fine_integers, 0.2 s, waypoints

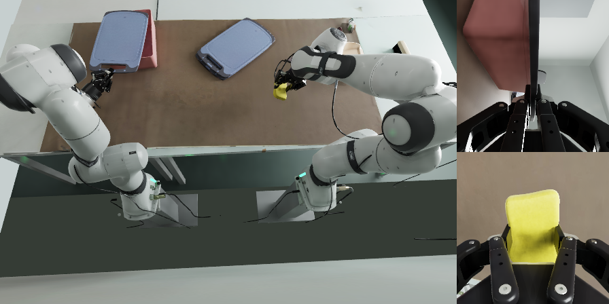R 374 -255 103, 6 37 -93, -15 -92 -37, 51. L 502 527 100, 83 -55 0, 0 1 100, 9. Camera -289 23 1041, 36 -2 -93, -4 -100 1
37433,-25534,10281,-27516,2195,-391,5124,50159,52690,10002,14257,7739,7620,854

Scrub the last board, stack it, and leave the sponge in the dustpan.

37439,-25528,10293,-27521,2200,-369,1150,50443,53046,10251,14261,7737,7759,17
